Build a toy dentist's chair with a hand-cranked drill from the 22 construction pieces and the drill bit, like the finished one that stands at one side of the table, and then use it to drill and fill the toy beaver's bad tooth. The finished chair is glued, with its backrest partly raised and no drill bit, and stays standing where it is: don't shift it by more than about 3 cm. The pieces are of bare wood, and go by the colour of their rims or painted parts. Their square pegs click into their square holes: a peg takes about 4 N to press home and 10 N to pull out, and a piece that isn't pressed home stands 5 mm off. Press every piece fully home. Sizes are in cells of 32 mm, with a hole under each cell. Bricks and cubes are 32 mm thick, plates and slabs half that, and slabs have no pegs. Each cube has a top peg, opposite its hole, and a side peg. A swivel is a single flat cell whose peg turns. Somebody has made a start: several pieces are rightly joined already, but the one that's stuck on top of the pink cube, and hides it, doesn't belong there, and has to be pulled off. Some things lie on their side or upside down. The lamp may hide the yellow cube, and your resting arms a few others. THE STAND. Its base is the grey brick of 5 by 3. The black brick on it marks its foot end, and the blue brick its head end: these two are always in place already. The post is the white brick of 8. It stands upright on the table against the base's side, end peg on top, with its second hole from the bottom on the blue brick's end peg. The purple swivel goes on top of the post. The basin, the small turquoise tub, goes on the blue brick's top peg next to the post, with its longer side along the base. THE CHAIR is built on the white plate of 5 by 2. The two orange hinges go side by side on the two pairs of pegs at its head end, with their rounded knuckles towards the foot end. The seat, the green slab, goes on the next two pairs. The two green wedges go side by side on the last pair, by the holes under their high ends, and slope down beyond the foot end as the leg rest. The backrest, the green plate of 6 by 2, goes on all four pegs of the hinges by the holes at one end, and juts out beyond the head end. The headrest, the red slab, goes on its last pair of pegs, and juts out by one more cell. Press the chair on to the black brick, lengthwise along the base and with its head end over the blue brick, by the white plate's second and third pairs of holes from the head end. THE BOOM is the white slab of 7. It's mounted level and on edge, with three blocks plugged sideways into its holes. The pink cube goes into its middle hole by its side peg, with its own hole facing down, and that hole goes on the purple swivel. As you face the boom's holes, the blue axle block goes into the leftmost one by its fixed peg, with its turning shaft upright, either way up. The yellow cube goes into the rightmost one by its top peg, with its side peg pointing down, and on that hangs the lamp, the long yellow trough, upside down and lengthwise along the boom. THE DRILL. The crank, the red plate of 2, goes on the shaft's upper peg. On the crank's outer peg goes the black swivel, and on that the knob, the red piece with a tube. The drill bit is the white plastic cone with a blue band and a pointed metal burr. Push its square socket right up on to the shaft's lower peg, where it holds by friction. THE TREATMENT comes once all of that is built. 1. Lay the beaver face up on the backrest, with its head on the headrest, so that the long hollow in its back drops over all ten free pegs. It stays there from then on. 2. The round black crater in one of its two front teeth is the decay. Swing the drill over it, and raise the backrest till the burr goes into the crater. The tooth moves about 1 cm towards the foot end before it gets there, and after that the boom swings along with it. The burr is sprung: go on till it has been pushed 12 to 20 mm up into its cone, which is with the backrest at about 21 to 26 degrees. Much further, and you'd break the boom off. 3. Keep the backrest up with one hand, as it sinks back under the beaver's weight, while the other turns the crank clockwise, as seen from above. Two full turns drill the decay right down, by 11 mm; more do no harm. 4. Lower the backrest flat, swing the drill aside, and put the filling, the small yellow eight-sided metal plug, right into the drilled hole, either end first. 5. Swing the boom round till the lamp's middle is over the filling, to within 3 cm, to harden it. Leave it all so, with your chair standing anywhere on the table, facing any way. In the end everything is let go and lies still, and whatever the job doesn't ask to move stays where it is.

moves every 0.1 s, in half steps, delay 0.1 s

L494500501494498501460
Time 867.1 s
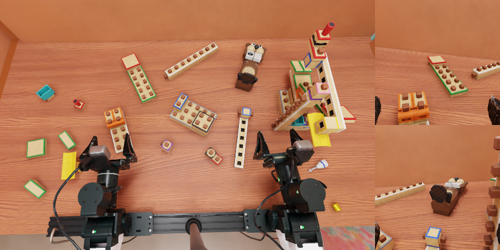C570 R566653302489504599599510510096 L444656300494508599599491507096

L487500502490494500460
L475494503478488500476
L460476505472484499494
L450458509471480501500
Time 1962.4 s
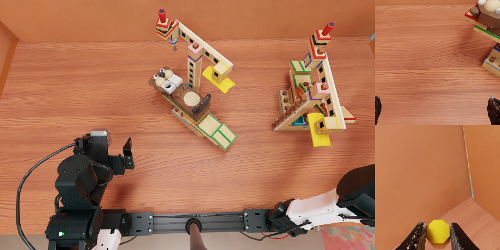C570 R648605358537526589586526456019 L448648295503553585600500497096

R442370516521492463490
R439370511523492466490
R437370511525494466490
R436372504525494466490
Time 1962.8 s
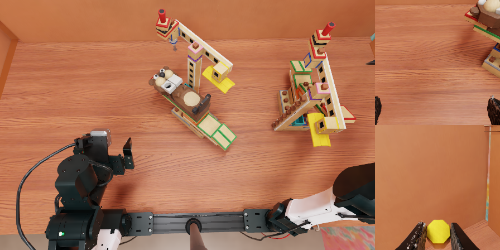C570 R638593364532513594592517466019 L448648295503553585600500497096

R435372500527494466490
R434372496526494468490
R430372491526496470490
R454394483521500475490
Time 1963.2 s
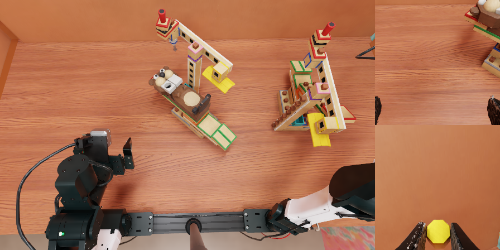C570 R627581369525500597596508475019 L448648295503553585600500497096

R478422478515504483490
R499442473512506488490
R501444472512508490490
R501446472512506492490
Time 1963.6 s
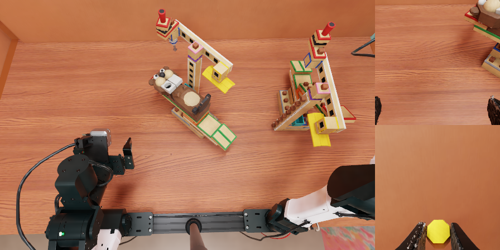C570 R622576370523495597597504477019 L448648295503553585600500497096

R501450474510506492490
R501448474509506494490
R501448474509506494490
R501448474511506494490
R501450474511506494490
R501450474509506494490
R501452474509506494490
R501452474509506494490
R501452474509506494490
R501452474509506494490
R501452474509506494490
R501452474509506494490
R500458478509504494490
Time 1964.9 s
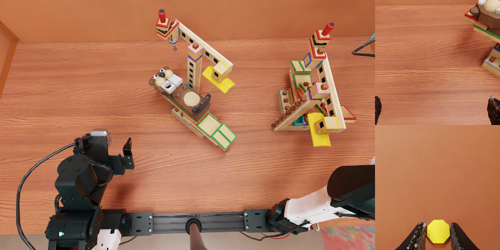C570 R623574369524493597597503476019 L448648295503553585600500497096

R501472484505504497490
R503488493
R505496497
R504500499
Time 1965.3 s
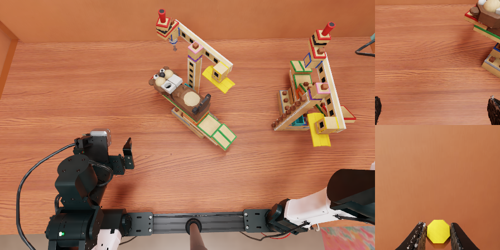C570 R622570367525490596597502475019 L448648295503553585600500497096

hold
hold
hold
R477474502507496493490
R453450503513492486490
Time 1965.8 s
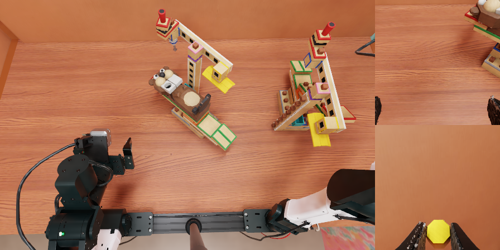C570 R622569367526490596597502474019 L448648295503553585600500497096

R430430503520490481490
R420424503520488479490
R421432499518488481490
R423436496518490481490
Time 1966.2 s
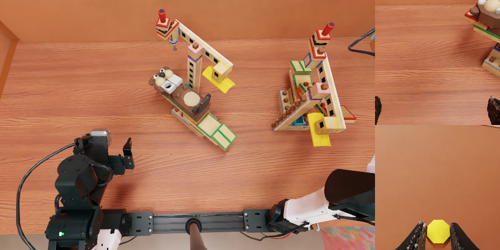C570 R612559368519479596598495480019 L448648295503553585600500497096

R418460501511488486490
R414480504506488491490
R413504510497486495490
R416522513492486500490
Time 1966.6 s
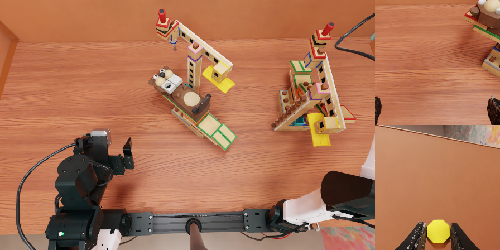C570 R598553369510472596599489487019 L448648295503553585600500497096

R443528512489490502490
R446544516485488503490
R443560522481488505490
R447558523483488505490
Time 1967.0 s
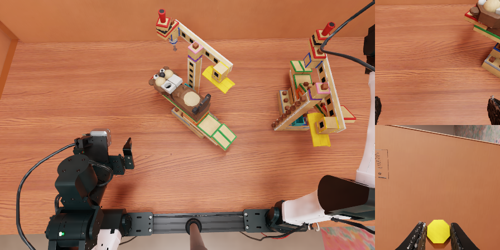C570 R587554369503475597599489494019 L448648295503553585600500497096

R441562521481488505490
R436564516479486504490
R444558514483488505490
R439558511483488505490
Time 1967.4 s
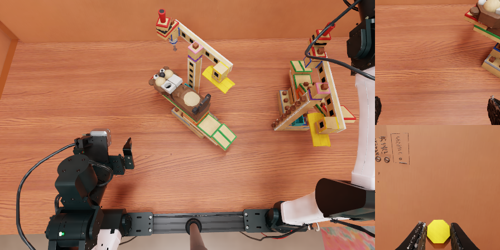C570 R577560371496483599599490502019 L448648295503553585600500497096

R435562508481486505490
R444556508481488505490
R440558505481488505490
R435562502481486505490
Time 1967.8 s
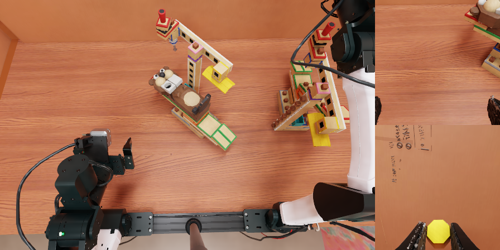C570 R568566371490491599599491509019 L448648295503553585600500497096

R443556501483488505490
R439558499481488505490
R436562496479486504490
R442556497481488505490
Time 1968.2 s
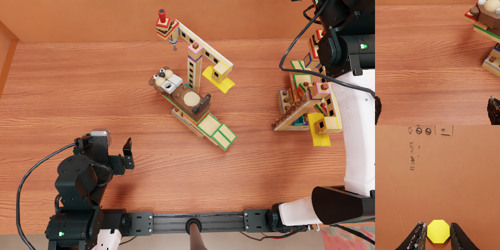C570 R558572371483498599598492516019 L448648295503553585600500497096

R440558495481488503490
R435564490479486502490
R443560491481488503490
R439560489481488503490
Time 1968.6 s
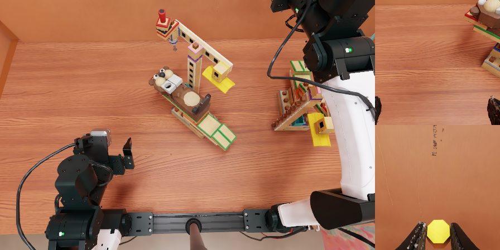C570 R548577369476506597597493524019 L448648295503553585600500497096

R438564484479488502490
R446558486481490503490
R443558481481488503490
R439564476480488500490
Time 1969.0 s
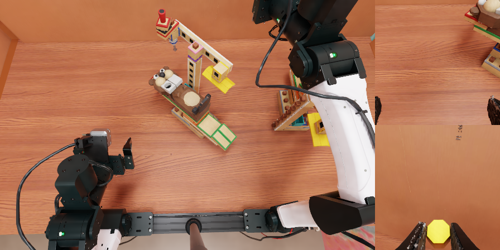C570 R539583366470513595595495531019 L448648295503553585600500497096

R447558480482490501490
R443560477480488500490
R442564473478488500490
R450558474482490499490
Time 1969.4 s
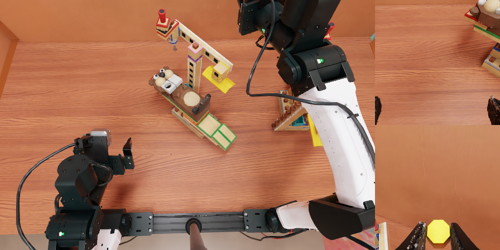C570 R530589362464521591593496537019 L448648295503553585600500497096

R447558470482488499490
R445564465480488498490
R451558470482490499490
R449560466480488496490
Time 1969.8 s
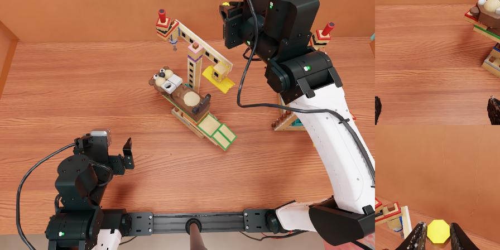C570 R521595357458528587590497544019 L448648295503553585600500497096

R448566462478488496490
R456558465480490496490
R452560461480490496490
R452562454481488494490
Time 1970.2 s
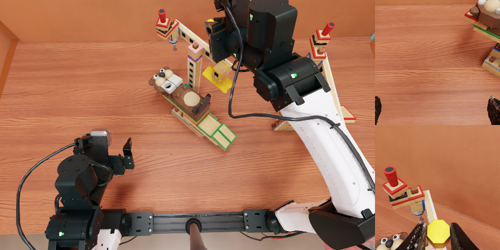C570 R514601351454535581587498550019 L448648295503553585600499497096

R459558460482490497490
R457558457481490494490
R456564451479488494490
R459558456483490495490
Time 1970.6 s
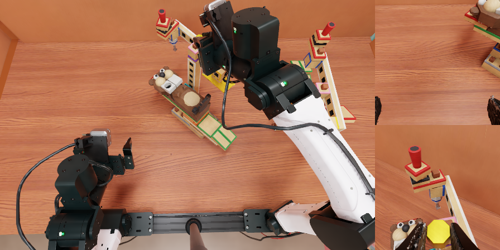C570 R507606344450543575583499556019 L448648295503553585600499497096

R460558452483490495490
R462562444479488492490
R466556451481490492490
R467558449483490493490
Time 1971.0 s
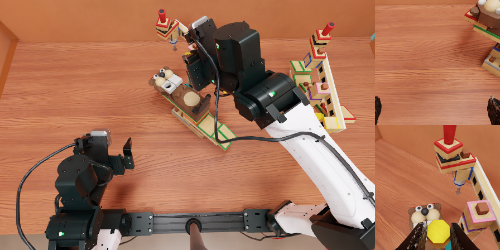C570 R500612336447550568579500561019 L448648295503553585600499497096

R466562441481488490490
R471560448481490490490
R472558444481490490490
R473562438482490488490
